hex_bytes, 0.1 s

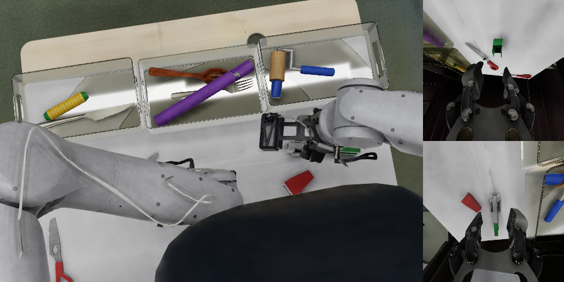R 193 1035 165, -18 98 -3, 10 5 99, 56. L -97 1022 51, -41 91 10, 4 13 -99, 39. Camera 1117, 0 99 16, 100 0 0

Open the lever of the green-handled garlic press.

7E48048187E77E77E889E800800800800800800AA6
